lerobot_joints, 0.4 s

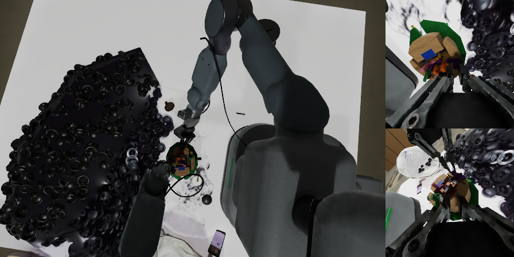R joints 14 36 -113 100 81 19 -18, 302 -86 214, 15 81 -57, 80 -44 -40, 15. L joints -35 -77 112 -99 113 -23 -14, 348 -14 214, -6 -23 -97, 97 -25 0, 10. Camera 246 -89 1187, 2 -12 -99, -99 -16 0
{"right_j1.pos": 14.2, "right_j2.pos": 35.6, "right_j3.pos": -113.3, "right_j4.pos": 100.3, "right_j5.pos": 80.6, "right_j6.pos": 19.1, "right_j7.pos": -17.9, "right_grip.pos": 15, "left_j1.pos": -35.4, "left_j2.pos": -77.2, "left_j3.pos": 112.0, "left_j4.pos": -99.2, "left_j5.pos": 112.6, "left_j6.pos": -23.4, "left_j7.pos": -13.8, "left_grip.pos": 10}

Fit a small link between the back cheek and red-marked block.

{"right_j1.pos": 14.2, "right_j2.pos": 35.6, "right_j3.pos": -113.3, "right_j4.pos": 100.3, "right_j5.pos": 80.6, "right_j6.pos": 19.1, "right_j7.pos": -17.9, "right_grip.pos": 15, "left_j1.pos": -35.6, "left_j2.pos": -78.9, "left_j3.pos": 112.4, "left_j4.pos": -96.5, "left_j5.pos": 121.2, "left_j6.pos": -18.9, "left_j7.pos": -21.1, "left_grip.pos": 0}
